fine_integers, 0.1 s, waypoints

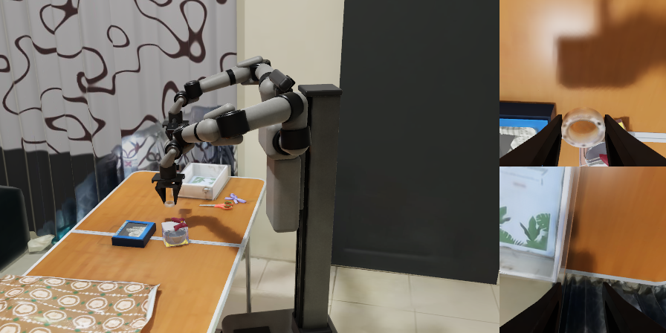R 387 -382 169, 0 1 -100, 99 -17 0, 34. L 430 27 93, -1 1 -100, -96 26 1, 35. Base. Camera 439 1741 838, -16 -93 -34, -99 17 0
38737,-38236,16940,-23935,-20254,-39,3438,43019,2662,9337,19016,-24929,-186,3468,0,0,0

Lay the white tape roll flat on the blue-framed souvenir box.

38726,-38239,16899,-23891,-20316,-49,3386,47874,5745,9337,19808,-24398,-204,2914,0,10,3
